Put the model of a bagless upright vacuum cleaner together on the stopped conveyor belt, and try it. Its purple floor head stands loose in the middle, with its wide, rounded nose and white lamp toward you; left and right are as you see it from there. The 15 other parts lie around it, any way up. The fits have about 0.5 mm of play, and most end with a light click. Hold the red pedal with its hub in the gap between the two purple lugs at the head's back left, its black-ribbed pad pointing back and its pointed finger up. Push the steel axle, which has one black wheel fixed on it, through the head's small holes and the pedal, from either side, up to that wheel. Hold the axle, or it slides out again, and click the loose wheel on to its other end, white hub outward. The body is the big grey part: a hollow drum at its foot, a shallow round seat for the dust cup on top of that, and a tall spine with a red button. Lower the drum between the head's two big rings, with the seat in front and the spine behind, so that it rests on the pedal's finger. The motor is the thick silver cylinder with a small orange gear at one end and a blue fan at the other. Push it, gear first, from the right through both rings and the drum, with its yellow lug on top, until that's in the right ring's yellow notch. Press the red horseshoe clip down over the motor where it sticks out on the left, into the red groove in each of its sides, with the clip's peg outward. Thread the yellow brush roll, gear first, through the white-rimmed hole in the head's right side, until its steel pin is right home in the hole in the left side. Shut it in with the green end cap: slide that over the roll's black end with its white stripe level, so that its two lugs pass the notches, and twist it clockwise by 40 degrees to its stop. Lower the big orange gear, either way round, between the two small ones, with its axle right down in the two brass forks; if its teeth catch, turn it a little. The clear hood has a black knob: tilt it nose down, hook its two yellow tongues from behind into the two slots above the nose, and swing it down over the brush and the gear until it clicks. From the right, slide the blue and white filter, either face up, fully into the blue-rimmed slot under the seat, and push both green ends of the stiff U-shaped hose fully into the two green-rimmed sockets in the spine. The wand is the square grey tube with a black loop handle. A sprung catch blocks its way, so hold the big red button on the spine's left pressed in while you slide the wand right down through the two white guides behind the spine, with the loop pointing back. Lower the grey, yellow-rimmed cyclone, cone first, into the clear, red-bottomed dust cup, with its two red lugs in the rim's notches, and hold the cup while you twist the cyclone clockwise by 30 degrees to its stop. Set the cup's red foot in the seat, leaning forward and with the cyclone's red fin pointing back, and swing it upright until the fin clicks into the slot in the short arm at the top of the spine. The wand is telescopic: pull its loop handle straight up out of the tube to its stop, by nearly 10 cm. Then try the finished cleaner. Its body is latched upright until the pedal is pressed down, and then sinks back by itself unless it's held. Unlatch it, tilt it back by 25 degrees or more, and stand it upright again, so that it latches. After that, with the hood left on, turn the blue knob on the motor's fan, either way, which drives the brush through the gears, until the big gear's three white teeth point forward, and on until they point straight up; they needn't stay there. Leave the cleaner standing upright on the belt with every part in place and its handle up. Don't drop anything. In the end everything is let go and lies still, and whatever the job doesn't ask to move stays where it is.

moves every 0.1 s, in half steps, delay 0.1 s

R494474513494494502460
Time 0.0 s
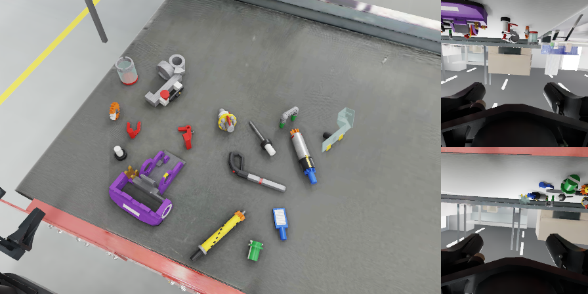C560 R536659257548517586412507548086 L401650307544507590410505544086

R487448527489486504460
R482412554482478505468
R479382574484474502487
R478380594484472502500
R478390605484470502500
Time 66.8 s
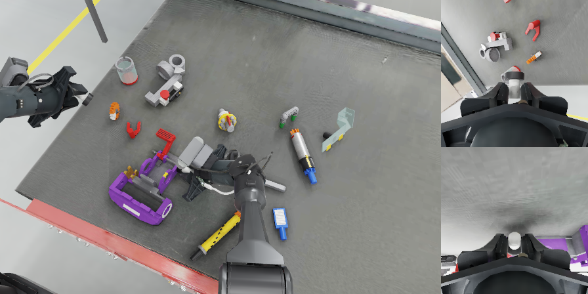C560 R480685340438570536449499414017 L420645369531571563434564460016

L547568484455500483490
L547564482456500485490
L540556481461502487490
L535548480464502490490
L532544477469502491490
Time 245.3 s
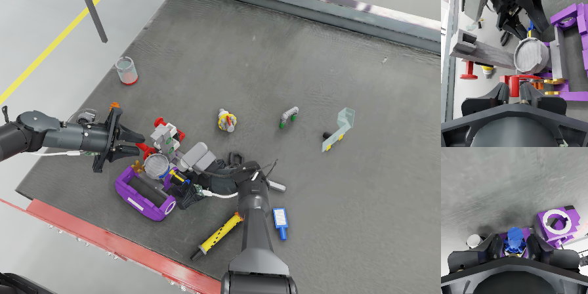C560 R477682330431568526445473421032 L453664348577560521459572444014

R485492510
R485492510
R486492508
R488492507
R489494504 L502500495
R493494503 L502500495
R498494501 L502500495
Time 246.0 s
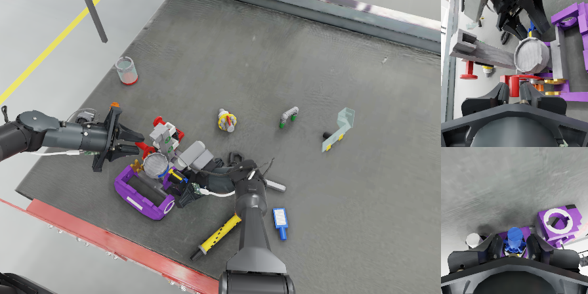C560 R476682331431568526444474421032 L453664348577560522459572444014

R498494501 L502500495
R498494501 L502500495
R498494501 L502500495
R497496499 L502500495
R498496501 L502500495
R498496501 L502500495
R498496501 L502500495
R497496499 L503500497
R498496501 L501500497
R498496501 L501500497
R498496501 L501500497
R497496499
R498496501
R498496501
R498496501
R498496501
R497498499 L500504496498500501490
R498502501 L500506494
L500510494496500501490
L499512492495500504490
L499516492495500504490
L499518492
L500522494
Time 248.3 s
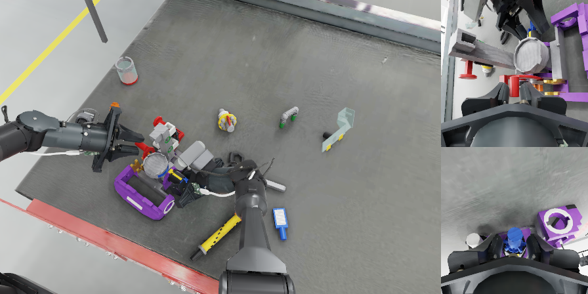C560 R476682331431567526444474421032 L452665348576561522459571443014

L500524494
L500526494
L500528496
L502526495
L500526496
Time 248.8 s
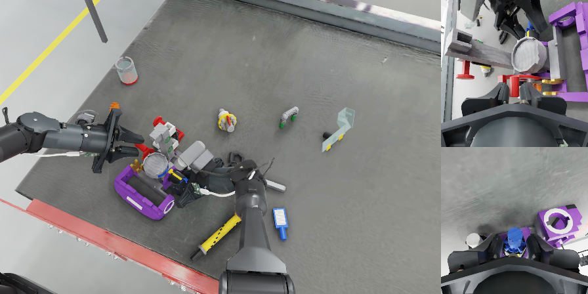C560 R476682331431567526444474421032 L452666348576561522459572444014

L500526496
L500524496
L500524494
L500524494
L500522494
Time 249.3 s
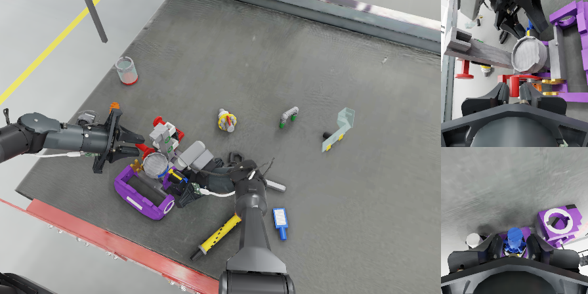C560 R476682331431567526444474421032 L452666348576561522460572443014

L500520494
L500518494
L500518494
L500518494
L500518494
R502508495 L498516494
R506512493499500498490 L498514494
R506512493 L498514494497502503490
R506512493 L497512497
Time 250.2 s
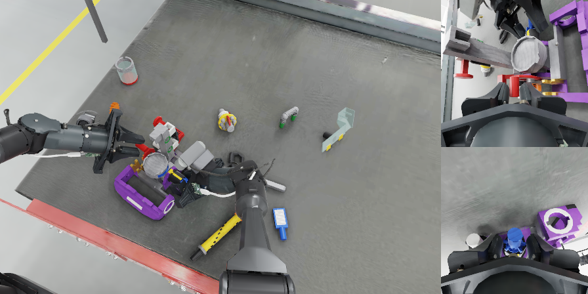C560 R476682331431567527444474421032 L452666348577560522460572443014

R506512493 L496512500500500504490
R506512493 L494514500
R506512493 L494514500
R506512493 L493514503
R506512493 L491512505501500504490
R506512493 L491514504
R506512493 L491516504
R506512493 L489514506500498506490
R506512493 L488512509500496504490
R506512493 L488514509500496504490
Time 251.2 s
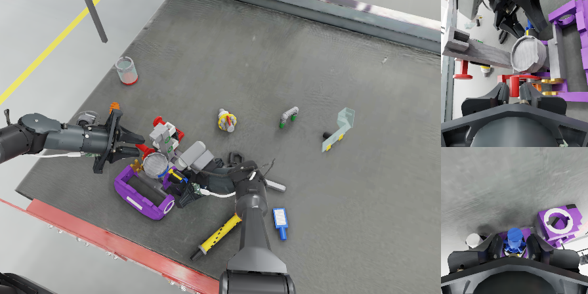C560 R476682331430567527444474421032 L452666348577561522459572444014

R506512493 L488514507500496506490
R506512493 L486514509500496506490
R506512493 L486514509500496506490
R506512493 L486514509500496506490
R506512493 L486514509500496506490
R506510493 L488514509500496506490
R504510494 L488510509
R504510494 L488508509
R504508494 L490506508
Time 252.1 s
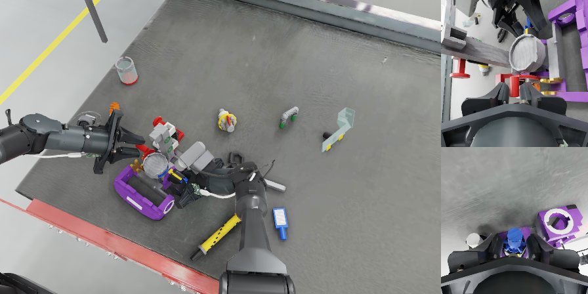C560 R476682331431567528444474421032 L452667348576562522459571443014

R504508494 L490504508
R505508496 L492504507
R505508496 L493504505
R505506496 L495502504
R503506497 L495502504
R502506495 L495502504
R502506495 L495504504
R501506497 L495502504
R501504497 L495502504
R501504497 L495502504
R501504497 L495502504
R501504497 L495502504
R501504497 L495502504
R501504497 L495502504
R501504497 L495502504
R501504497 L495502504
R501504497 L495502504
R499502498 L497506503
R498498501 L496508501500500500490
L496510501497500499490
L497512499
L496516500
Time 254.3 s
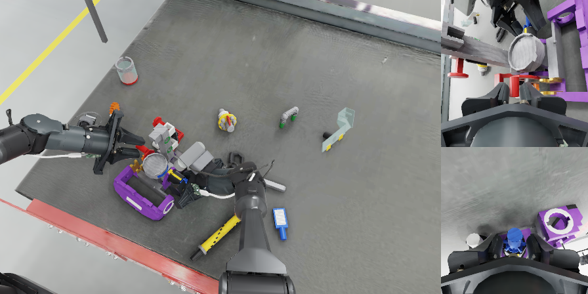C560 R476682331431567528444474421032 L452668348575562522458570443014

L495516498
L495518498498500501490
L495520498
L494522496
L494524496497500503490
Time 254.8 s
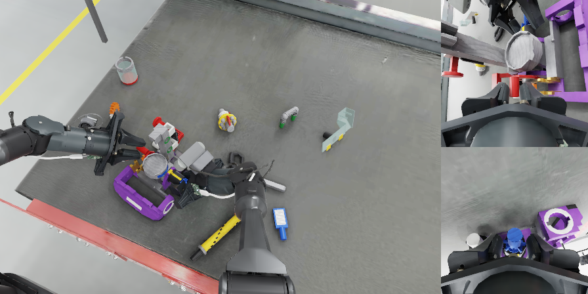C560 R476682331431567528444474421032 L452670348576562521458571443014

L492528497
L492532495
L492536495496500506490
L492542495496500506490
L489546493496500506490
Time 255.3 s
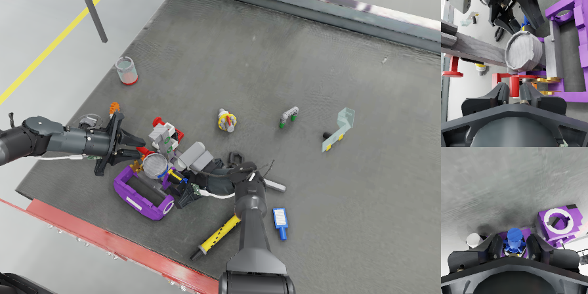C560 R476682331431567528444474421032 L452670348576562522459571443014

L489550493497500508490
L489548493495500508490
L488548496495500508490
L488548496495500508490
L488548496495500508490
L489548493495500510490
L489548493495500510490
L488548496495500508490
L488548496495500508490
L488548496495500510490
L487548494495500510490
R492484507501500504514 L488548496495500508490
R488468513505502507508 L488548496495500508490
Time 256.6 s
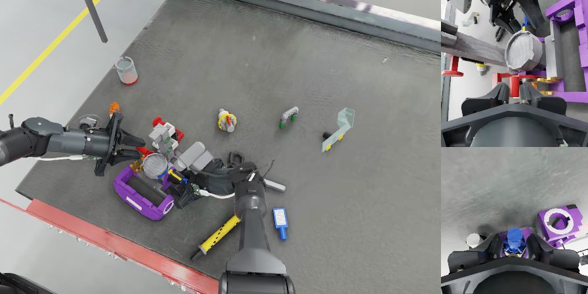C560 R476682331431567528444474421032 L452670348576561522460571443014

R490470512505502507505 L488548496495500508490
R489466517508502505500 L490532495498500507490
R499456513508502505500 L490530495498500507490
R509448507508502505500 L490530495497500508490
R519440504510500505500 L490532495497500508490
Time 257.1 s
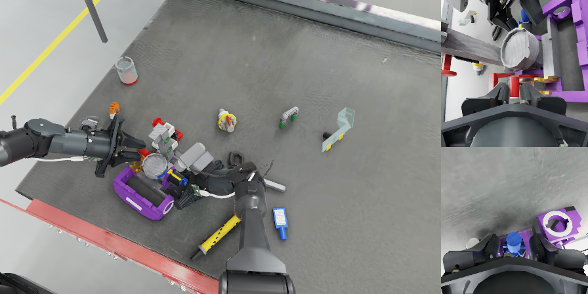C560 R476683330431568525444471422039 L452672348576562521459570442014

R525432503510500505500 L490530495496498506490
R525430503510502505500 L490530495496498506490
R525430503510502505500 L490530497496500506490
R521442505510502505500 L490530495496500506490
R515452505510500503500 L490530495496500506490
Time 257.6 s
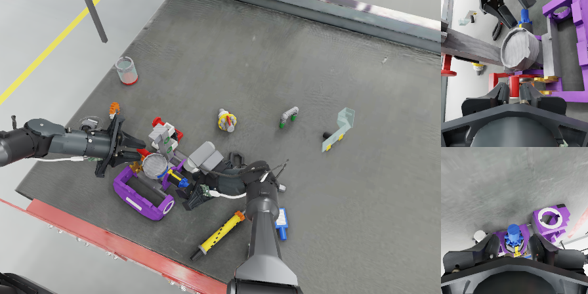C560 R482677328431568525444472422039 L452672348576562521459570442014

R510462505510500503500 L492530495496500506490
R510464505510502503500 L492530495496500506490
R510464505510502503500 L492530495496500506490
R509464507510500503500 L492530495496500506490
R502464512511500502500 L492530495496500506490
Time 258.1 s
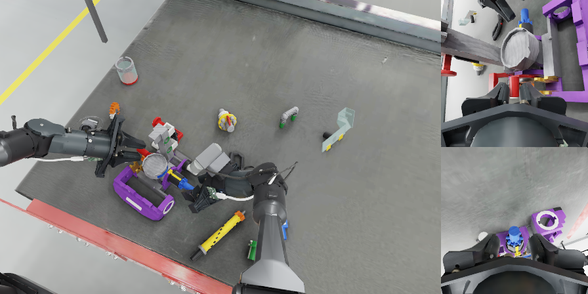C560 R486677326432569525443471423039 L452672348576562521459570442014

R499464513511500502500 L492530495496500506490
R496464517512500504500 L492530495496500506490
R496464517512500504500 L492530495496500506490
R496464517512500504500 L492530495496500506490
R496464517512502504500 L492530495496500506490
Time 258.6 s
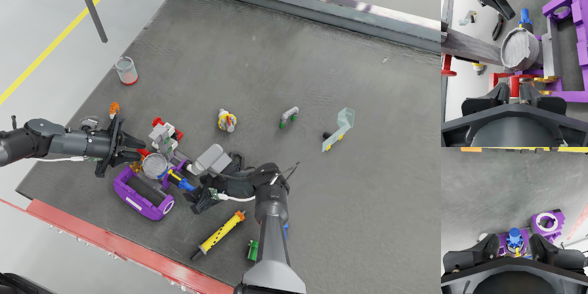C560 R486677325432569524443471423039 L452672348576562521459570442014

R495466515510502505500 L492530495496500506490
R495472515508502503500 L492530495496500506490
R498482511505502502500 L492530495496500506490
R498492507 L492530495496500506490
R499496503 L490530495496500506490
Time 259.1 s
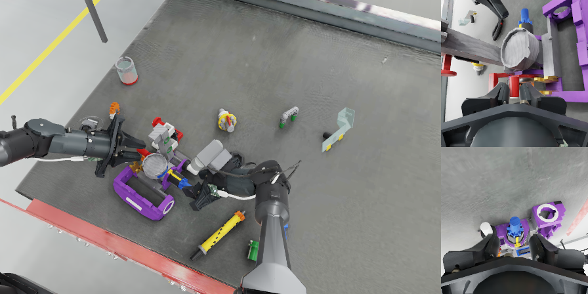C560 R486673327431567527443474422039 L452672348576562521459570442014

L492530495496500506490
L492530495496500506490
L499514496498500501516
L506500498499500498516
L512484498500500494512
L518466497500500489500
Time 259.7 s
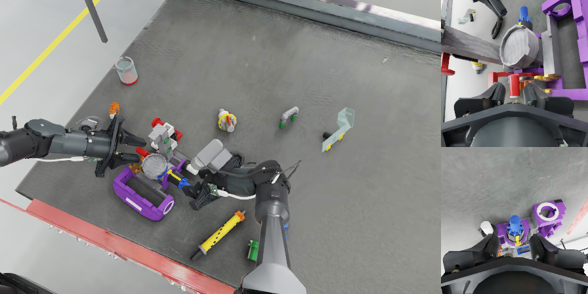C560 R485673327431567528443474422039 L451673349575562522459571442027

L518470497500500489500
L516472496500500489500
L509466495500500489500
L501460491500500489500
L492454490500500489500
L489450487500502489500
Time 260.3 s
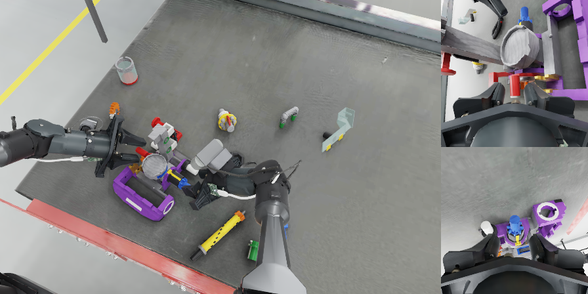C560 R485673327431567528443474422039 L451672348576562522459571442027

L488456490500502494500
L491460493
L494460500502500493500
L496458500503500492500
L496458501503498492500
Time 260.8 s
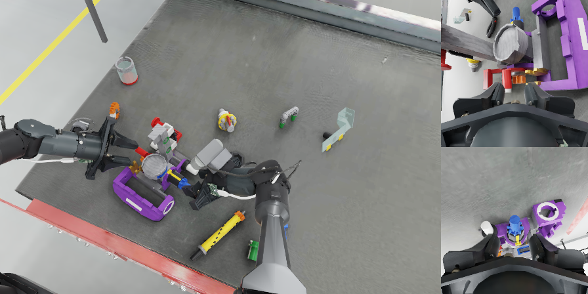C560 R485673327431567528443474422039 L446673346574564520456568442028

L497458503503498492500
L503456503503498490500
L508456503503498490500
L512454504505498490500
L512454504504498488500
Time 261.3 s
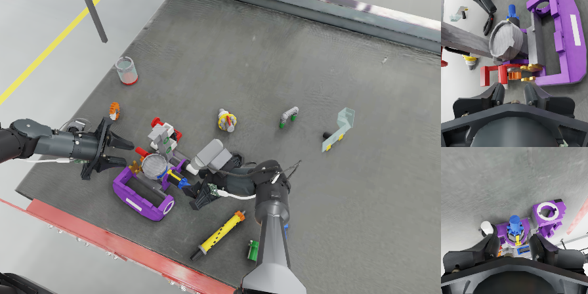C560 R485673327431567528443474422039 L444673346572566520455567441028

L513454506504498488500
L513456506504498488500
L513462506503498490500
L509470507503498492500
L507482506
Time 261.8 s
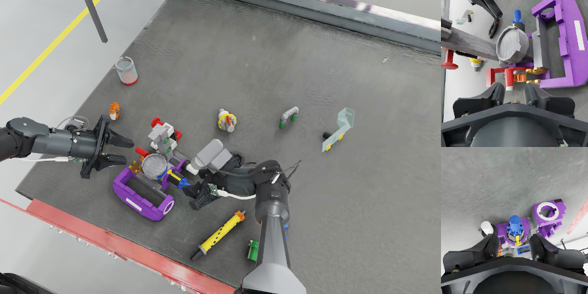C560 R485673327431567528443474422039 L445669346575563521457570442028

L503492503
hold
hold
hold
R495490491496502500500 L496498500503502503500
R489480483491506499500 L492496497507504506500
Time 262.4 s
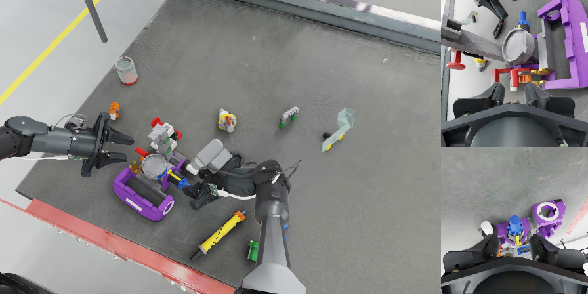C560 R485672327431567528443474422039 L445668347575562522459570442028

R484472470482510498500 L485494495512506510500
R480474458477512496500 L480494493514506514500
R478482448470516494500 L476496492517506517500
R479488444466518494500 L471500492520506520500
R482494441461522493500 L467502491522506524500
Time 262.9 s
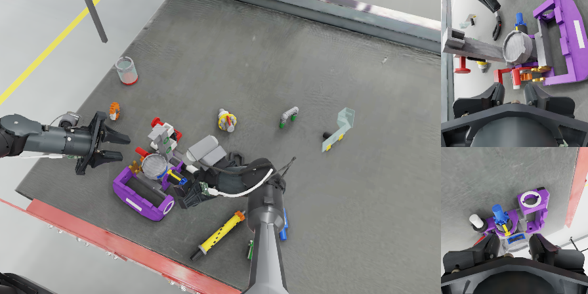C560 R482664322434570527436467431039 L443664345573564523453572450028

R484496440460526491500 L463502493525508527500
R488502440460528491500 L460500491528510530500
R493506441462530489500 L459500492531510531500
R496512444462532489500 L454498492534510532500
R500516449463534486500 L453498494536510533500
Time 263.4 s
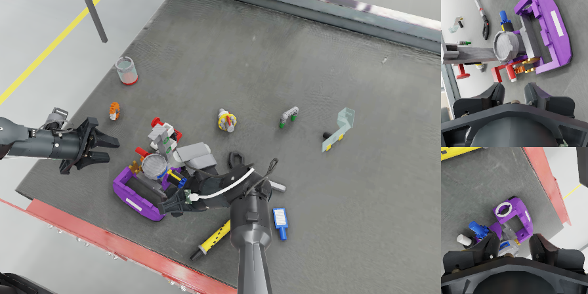C560 R478659311442578521424455453039 L437661342566570529439572466028

R504520454465536486500 L450496498539510534500
R507524457466536483500 L451496499541512536500
R510528460468538482500 L449494500542512538500
R513532461469538482500 L448492503544510537500
R515534466471538481500 L446492505544510537500
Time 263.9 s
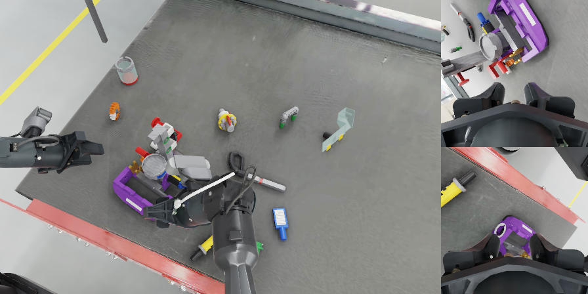C560 R476658300453587514412454488039 L428657336555574539422562491028

R518536469471538481500 L446490510546510538500
R522540473473540480500 L447488512546510538500
R522542474474540478500 L447486514546510538500
R525544476476540477500 L448482515548512537500
R526544477478540476500 L451480517550512537500
